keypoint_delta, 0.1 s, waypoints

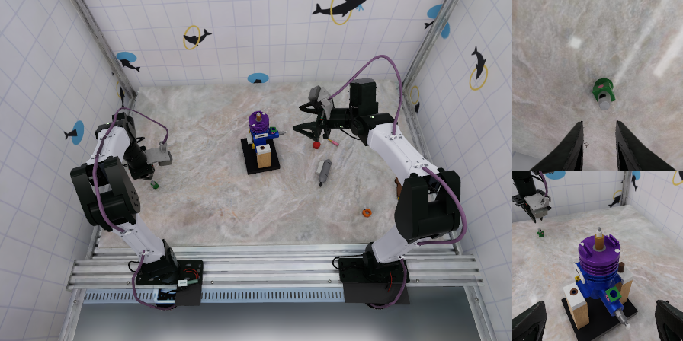R 98 685 557, -90 32 30, 32 0 95, 75. L -402 864 481, -1 100 2, 42 2 -91, 22. Camera 945, -4 87 49, 100 4 0

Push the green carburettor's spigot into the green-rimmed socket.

R500501500501499505498498496 L500503498500498499504500491
